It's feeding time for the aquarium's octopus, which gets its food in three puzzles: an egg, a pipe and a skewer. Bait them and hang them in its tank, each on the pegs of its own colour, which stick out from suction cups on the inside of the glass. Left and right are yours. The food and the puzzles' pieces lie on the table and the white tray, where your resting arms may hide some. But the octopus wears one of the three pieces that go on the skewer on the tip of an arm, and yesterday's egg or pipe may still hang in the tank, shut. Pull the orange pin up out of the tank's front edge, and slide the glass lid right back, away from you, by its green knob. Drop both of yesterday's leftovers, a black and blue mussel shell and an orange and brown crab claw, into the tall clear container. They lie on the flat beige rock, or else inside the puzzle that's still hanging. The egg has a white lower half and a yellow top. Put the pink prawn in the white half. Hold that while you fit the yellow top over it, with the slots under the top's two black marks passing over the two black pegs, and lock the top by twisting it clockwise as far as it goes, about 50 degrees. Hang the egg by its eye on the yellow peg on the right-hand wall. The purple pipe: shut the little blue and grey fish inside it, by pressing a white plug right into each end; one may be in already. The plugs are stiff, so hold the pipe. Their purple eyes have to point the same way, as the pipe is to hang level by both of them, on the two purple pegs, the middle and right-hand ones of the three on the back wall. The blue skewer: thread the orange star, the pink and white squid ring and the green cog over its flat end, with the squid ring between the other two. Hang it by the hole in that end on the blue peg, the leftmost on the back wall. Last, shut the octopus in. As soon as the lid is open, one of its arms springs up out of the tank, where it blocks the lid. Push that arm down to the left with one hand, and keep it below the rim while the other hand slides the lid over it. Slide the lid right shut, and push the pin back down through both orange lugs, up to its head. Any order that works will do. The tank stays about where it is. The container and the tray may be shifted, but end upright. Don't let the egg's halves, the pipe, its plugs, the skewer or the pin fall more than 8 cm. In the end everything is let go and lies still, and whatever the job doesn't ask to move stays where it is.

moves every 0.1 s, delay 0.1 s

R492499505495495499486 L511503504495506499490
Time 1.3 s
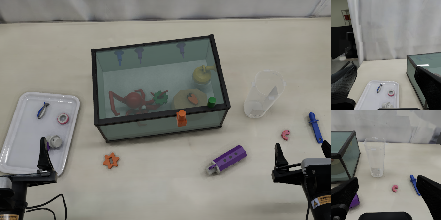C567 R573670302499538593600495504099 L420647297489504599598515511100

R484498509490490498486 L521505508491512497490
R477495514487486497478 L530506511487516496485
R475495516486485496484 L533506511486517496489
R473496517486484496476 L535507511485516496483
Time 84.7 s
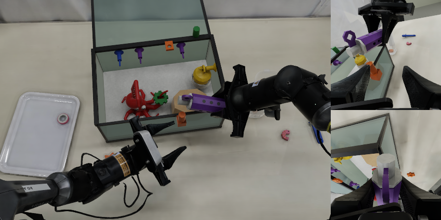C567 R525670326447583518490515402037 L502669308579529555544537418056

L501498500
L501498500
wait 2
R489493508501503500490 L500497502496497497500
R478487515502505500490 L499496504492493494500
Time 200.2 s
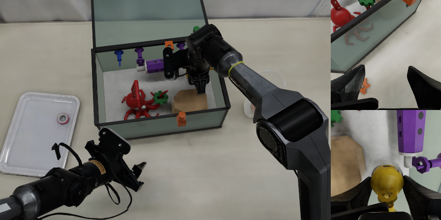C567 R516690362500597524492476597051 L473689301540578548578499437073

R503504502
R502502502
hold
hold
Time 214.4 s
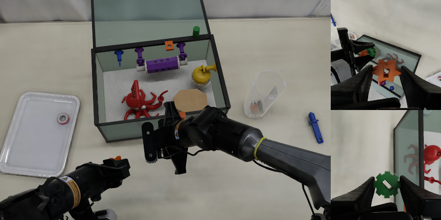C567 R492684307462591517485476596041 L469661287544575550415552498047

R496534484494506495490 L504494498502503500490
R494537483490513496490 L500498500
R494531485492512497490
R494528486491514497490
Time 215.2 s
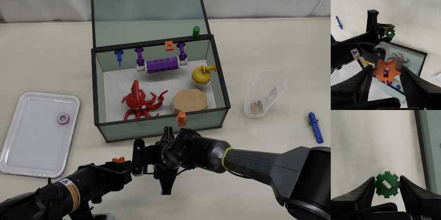C567 R490701297475596508507494600041 L471659287547573550415553503047

R493519494496509500490
R494519497499504501490
R495520498
R496519498499502501490
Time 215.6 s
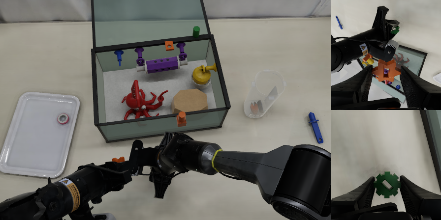C567 R488706295476597507517497599041 L471659287547573550415553503047

R498518496
R500516495
R501515496
R501516496
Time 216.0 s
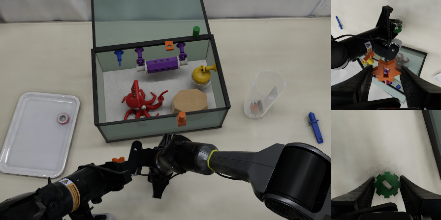C567 R487709296476597507518497598041 L471659287547573550415553503047

R501517496
R501516496
R501513496
R501510496
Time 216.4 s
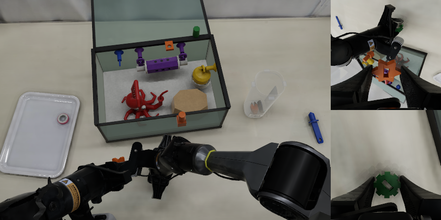C567 R487711296476597507518498598041 L471659287547573550415553503047

R502509496
R502508496
R502508496499501499518
R501507496499501499518
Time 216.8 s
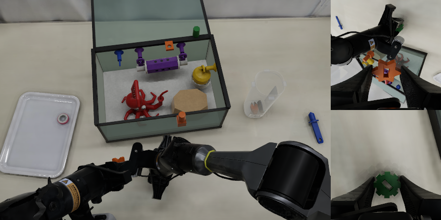C567 R488712295476597507518498598042 L471659287547573550415553503047

R500504497499501500515
R500502498
hold
hold
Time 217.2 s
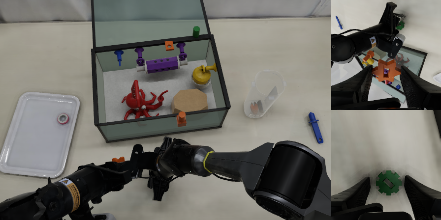C567 R488713295476597506519499598058 L471659287547573550415553503047

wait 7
R505484499
R509468498
R523466500499505499500
R535471503497510498500
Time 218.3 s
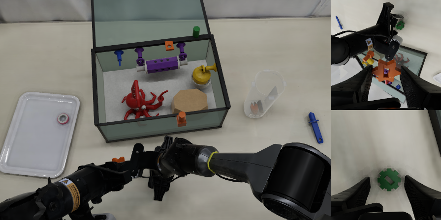C567 R489709294475597506519499598058 L471659287547573550415553503047

R537482505497511497500
R540487509497512497491
R541489510497513498491
R545490512497514498495
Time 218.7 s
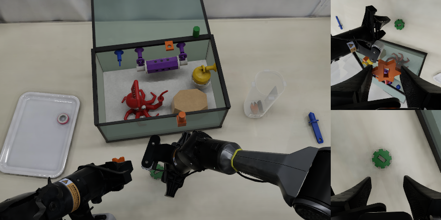C567 R500703296478597506531501595052 L471659287547573550415553503047

R532492508497510498500
R532492509497511499495
R536491510497512499495
R543490513497514498500
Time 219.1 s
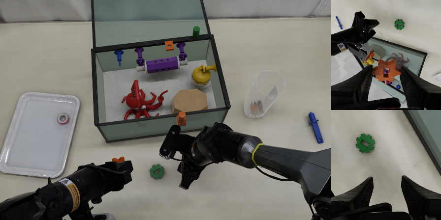C567 R511701300480598506543503590046 L471659287547573550415553503047

R531492509498510498500
R531493508498510499494
R536493510498512499494
R543492513498515498500
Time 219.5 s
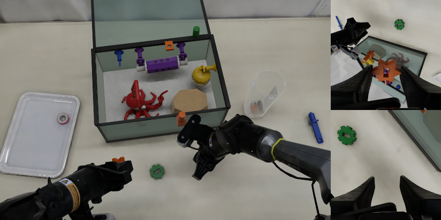C567 R521699304482598507555505583041 L471659287547573550415553503047

R531493509498510499500
R531494508498510499500
R536493510498512499500
R541492512498514499500
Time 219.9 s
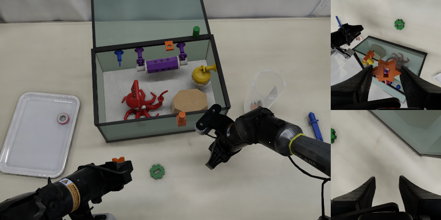C567 R532698309484598508567505574040 L471659287547573550415553503047

R543492512497515499500
R543493512497515499500
R543493513498515499500
R542491515499515499500
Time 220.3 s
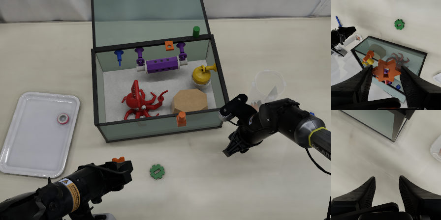C567 R545697313487599507579506561040 L471659287547573550415553503047

R542490517500514500500
R543490517500514500500
R530492511500509499500
R529494511499509499500
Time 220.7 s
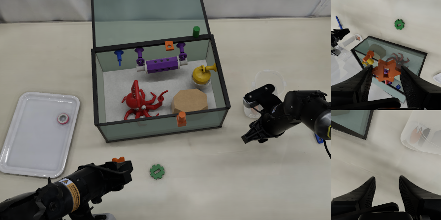C567 R559695319488599509589506546040 L471659287547573550415553503047

R534496512498510499500
R542497514497512499500
R531498510498508499500
R531500509498506499500
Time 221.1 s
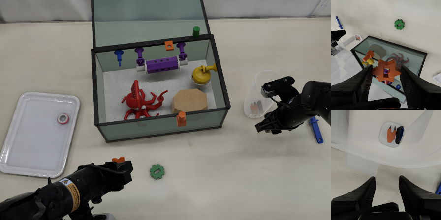C567 R569695324490599510594506534040 L471659287547573550415553503047

R536501510497507499500
R543502513496508499500
R532500509497506499500
R532503508497503498500
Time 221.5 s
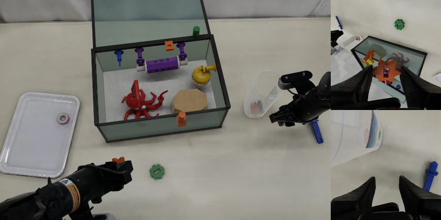C567 R579696328491599509597507525040 L471659287547573550415553503047

R536506509496502497500
R540507511495502497500
R532505508496501497500
R527504505497499497500
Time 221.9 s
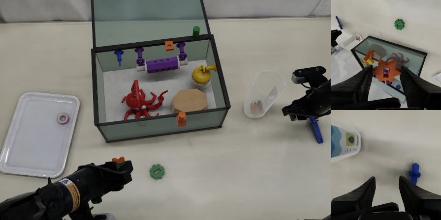C567 R589698332493600506598506520040 L471659287547573550415553503047

R524504504497498497500
R524504504497498498500
R521503504497498498500
R518502503497498498500
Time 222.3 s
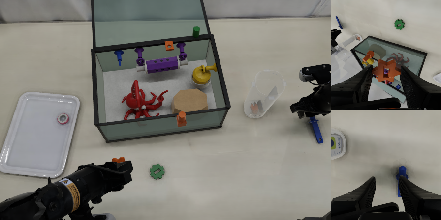C567 R596701335495600504598504521040 L471659287547573550415553503047

R515501502497499498500
R514501500497499498500
R514500500498499498500
R514500500
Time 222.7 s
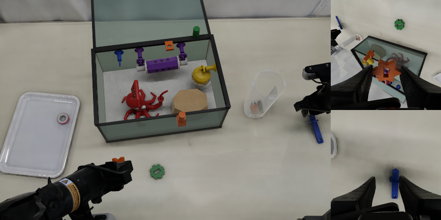C567 R599702336496600502598503521040 L471659287547573550415553503047

R514500501498499499500
R511499500
R508498499
R506498498
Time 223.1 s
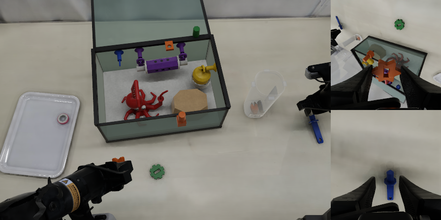C567 R601703337497600502598503521040 L471659287547573550415553503047

R505497497
R505497497
R505497497
R505498498
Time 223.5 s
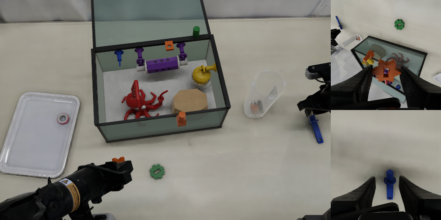C567 R602703337497600501598503522040 L471659287547573550415553503047

R503498499
R502499500
hold
hold
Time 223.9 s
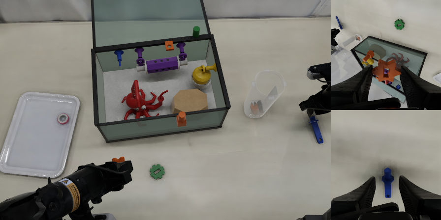C567 R603702337497600500598502522040 L471659287547573550415553503047

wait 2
R500509500
R499519500
R499525500499500500500
R499527500
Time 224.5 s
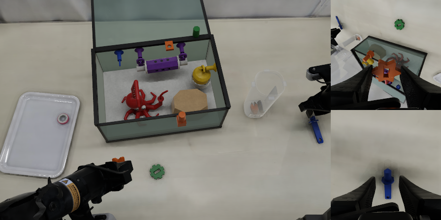C567 R603706336497600499598503522040 L471659287547573550415553503047

R499523500
R499518500
R499512500
R498507500
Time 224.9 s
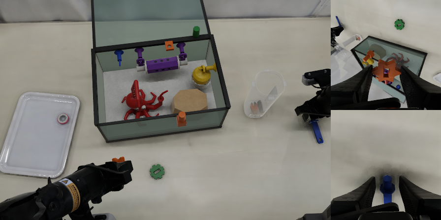C567 R603711336497600498598503522040 L471659287547573550415553503047

R498504500
R498504499
R498504499
R498504499
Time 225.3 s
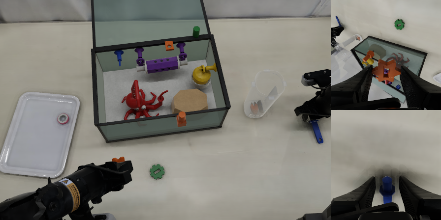C567 R603712336497600498598503522040 L471659287547573550415553503047

R499502500500501500460
R499501500500501500460
R499501500500501500476
R500501500500500500486
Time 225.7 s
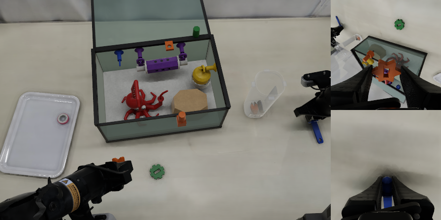C567 R603713336497600499598503522014 L471659287547573550415553503047

R500501500500500500486
R500500500500500500486
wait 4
R500490500
R499480500
R499472500
R500464501
R501471502
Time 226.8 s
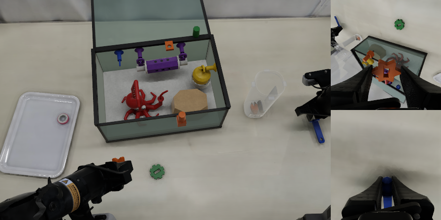C567 R603709336497600498598503522014 L471659287547573550415553503047

R500480502
R500488501
R500490501
R501490502
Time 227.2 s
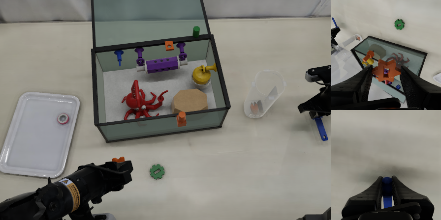C567 R603705336497600498598503522014 L471659287547573550415553503047

R500490502
R501492502
R500495501
R500498501
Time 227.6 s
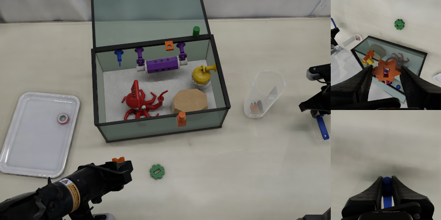C567 R603703336497600499598503522014 L471659287547573550415553503047

hold
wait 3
R486496494500503503490 L508493500499501500490
R473492489500507507490 L516487500498503500490
R462490483500509510490 L522481499497503499490
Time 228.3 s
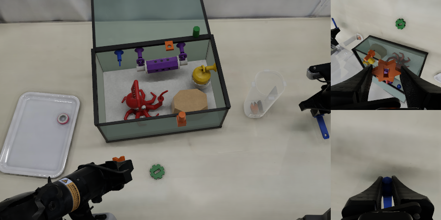C567 R602702336497600500598503521014 L472657287548572550416553504047

R468494486499508509490 L517489498497503500490
R467494485499509509490 L517490498496503501490
R464493484499510510490 L520489498496503502490
R459492482498512512490 L523485499495504501490
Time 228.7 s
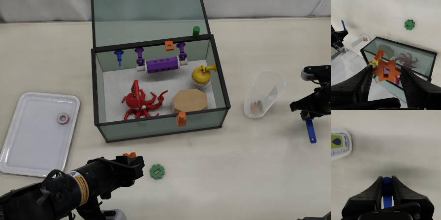C567 R592698332488599501599511512014 L478651287550573546416555505047

R456491482498514514490 L526482498495504500490
R456491482497515514490 L528481498495505500490
R463492484497513512490 L524485498495504501490
R463492484496514512490 L514494498497503502490
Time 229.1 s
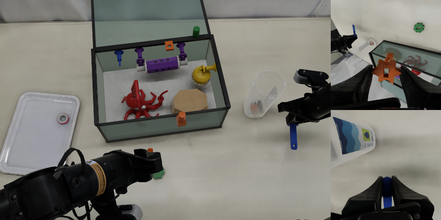C567 R579694326476597501597524498014 L488645287553575540417555507047

R461491484495516513490 L505500498
R467494486496513511490 L501504499
R465493486495514512490 L500504500
R462492485494515514490 L501503500
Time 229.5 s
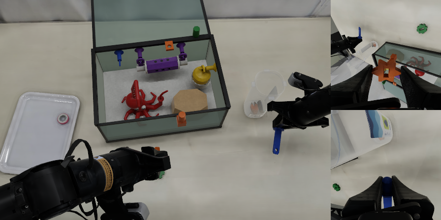C567 R568691322466594502592534483014 L490643287553576538416554508047

R469493487494513512490 L501503499
R468492486493513512490 L501503499
R464491485493514513490
R470493487494512511490
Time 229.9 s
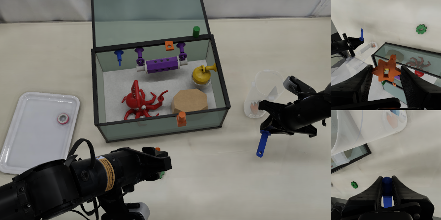C567 R558688318456590503584543468014 L490644287552576538416554508047

R468492486492513512490
R465491485491514514490
R472493487492511511490
R469492486491511512490
